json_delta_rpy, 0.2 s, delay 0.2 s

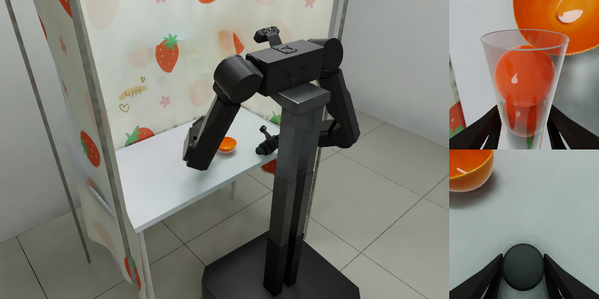R 414 -190 22, 74 20 -65, 27 -96 0, 47. L 553 61 86, 49 -20 -85, -86 1 -50, 46. Base. Camera -768 884 1104, 67 -48 -56, -58 -81 0

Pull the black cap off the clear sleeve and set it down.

{"right": {"grip": 0.74}, "left": {"position": {"x": -0.6, "y": 1.3, "z": 0.3}, "rotation": {"roll": 4.8, "pitch": -0.8, "yaw": -0.3}, "grip": 0.00}}
